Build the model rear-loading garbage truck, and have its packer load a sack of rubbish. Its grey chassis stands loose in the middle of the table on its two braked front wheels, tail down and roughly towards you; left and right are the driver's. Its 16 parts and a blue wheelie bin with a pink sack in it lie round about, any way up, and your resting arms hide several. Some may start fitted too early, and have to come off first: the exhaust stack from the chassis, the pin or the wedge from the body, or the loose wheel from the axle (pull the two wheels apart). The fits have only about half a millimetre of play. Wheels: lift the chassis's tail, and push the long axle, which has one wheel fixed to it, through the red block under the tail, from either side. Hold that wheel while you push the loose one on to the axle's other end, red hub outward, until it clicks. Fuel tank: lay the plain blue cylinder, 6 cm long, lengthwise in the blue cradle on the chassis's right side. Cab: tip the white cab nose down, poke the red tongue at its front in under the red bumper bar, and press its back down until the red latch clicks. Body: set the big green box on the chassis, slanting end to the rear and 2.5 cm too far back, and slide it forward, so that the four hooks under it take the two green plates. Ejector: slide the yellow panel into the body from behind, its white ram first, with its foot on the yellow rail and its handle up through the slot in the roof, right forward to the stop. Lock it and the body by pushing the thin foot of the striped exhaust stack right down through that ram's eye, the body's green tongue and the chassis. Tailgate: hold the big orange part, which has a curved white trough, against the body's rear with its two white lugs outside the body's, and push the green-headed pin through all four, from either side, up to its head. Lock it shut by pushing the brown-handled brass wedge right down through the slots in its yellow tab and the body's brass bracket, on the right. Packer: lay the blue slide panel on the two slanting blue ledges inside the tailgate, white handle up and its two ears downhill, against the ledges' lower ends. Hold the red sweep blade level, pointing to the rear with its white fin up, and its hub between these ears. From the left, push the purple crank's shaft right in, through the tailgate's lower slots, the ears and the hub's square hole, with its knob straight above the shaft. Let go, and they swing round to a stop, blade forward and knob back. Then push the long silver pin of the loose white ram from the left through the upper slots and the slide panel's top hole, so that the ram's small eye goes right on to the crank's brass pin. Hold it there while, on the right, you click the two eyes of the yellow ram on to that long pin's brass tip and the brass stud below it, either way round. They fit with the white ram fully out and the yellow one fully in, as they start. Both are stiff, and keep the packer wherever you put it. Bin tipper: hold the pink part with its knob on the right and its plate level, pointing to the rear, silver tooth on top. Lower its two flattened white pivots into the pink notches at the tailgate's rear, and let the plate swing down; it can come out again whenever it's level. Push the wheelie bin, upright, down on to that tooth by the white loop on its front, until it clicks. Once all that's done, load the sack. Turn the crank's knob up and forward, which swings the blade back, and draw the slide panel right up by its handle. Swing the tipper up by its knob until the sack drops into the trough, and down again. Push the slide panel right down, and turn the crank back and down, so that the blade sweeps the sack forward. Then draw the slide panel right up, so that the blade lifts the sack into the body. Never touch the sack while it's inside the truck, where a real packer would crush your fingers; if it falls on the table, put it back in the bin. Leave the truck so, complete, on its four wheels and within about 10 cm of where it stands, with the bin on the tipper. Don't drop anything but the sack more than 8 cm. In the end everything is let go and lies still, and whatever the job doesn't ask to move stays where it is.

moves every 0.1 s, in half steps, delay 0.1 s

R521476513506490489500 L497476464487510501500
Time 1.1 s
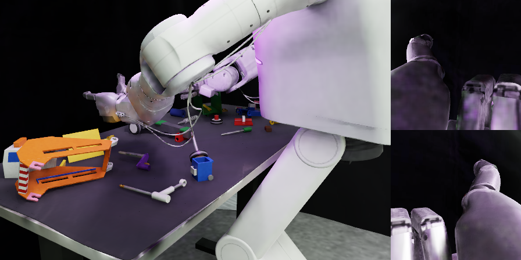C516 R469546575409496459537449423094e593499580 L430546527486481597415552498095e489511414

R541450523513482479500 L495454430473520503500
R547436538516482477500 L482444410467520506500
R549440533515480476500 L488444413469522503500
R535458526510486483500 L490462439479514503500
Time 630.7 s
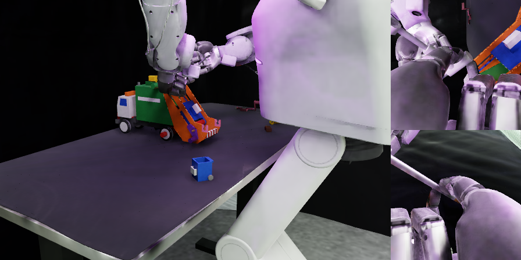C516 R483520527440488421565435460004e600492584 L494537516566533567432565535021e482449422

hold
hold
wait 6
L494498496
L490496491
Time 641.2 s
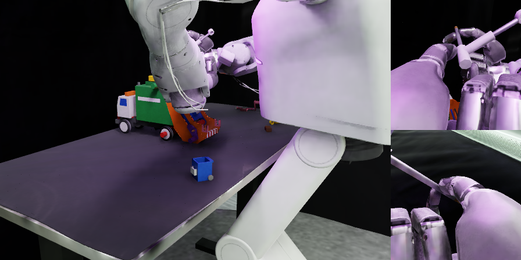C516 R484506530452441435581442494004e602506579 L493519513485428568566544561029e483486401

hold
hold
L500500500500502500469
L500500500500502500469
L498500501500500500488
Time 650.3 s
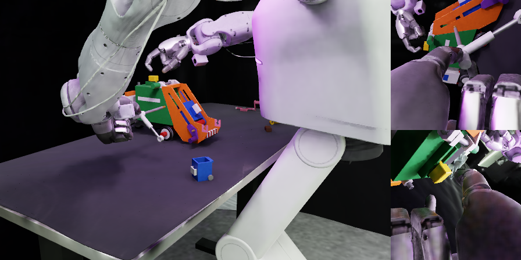C516 R466535551464571439586499448044e584486582 L459558481568514572454585527014e485482393

L512504512
L512504512
L509504511
L509504509499500503490
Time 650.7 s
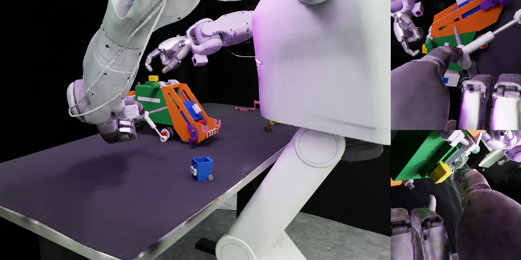C516 R466535550464571439586499448044e584486582 L461559484568514572454585527014e485482394

L508504508
L506504508
L505504507
L507502506
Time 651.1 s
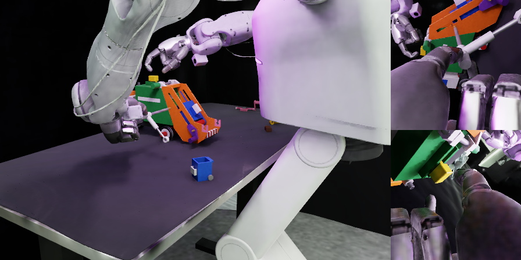C516 R466535550464571439586499448044e584486582 L462559485568515572453584527014e485482394

L505502507
L504502505
L504502505
L505502507499500503490
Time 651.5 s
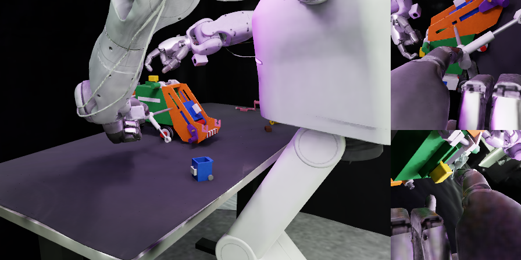C516 R466535550464571439586499448044e584486582 L463560486568515572453584527014e485482395

L505502507
L504502505
L504502505
L504502505
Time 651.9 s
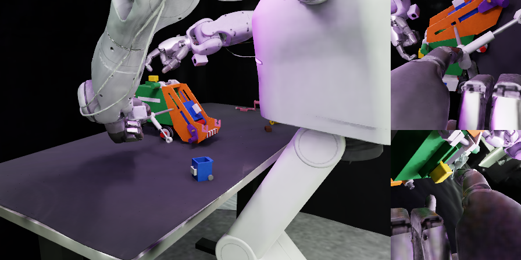C516 R466535550464571439586499448044e584486582 L464560488568516572452584527014e485482395

L505502507
L505502507
L503502503e503508497
Le504508494
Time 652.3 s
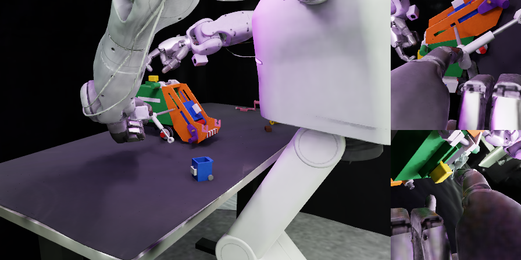C516 R466535550464571439586499448044e584486582 L465560489568516572452584527014e485483395

hold
hold
hold
hold
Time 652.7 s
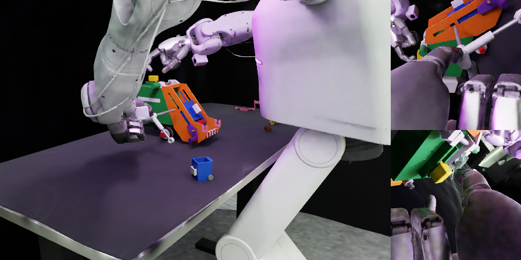C516 R466535550464571439586499448044e584486582 L465561488568516572452584527014e485483395

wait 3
R498502496
R498502495
R496504495
R496506495
R498504496
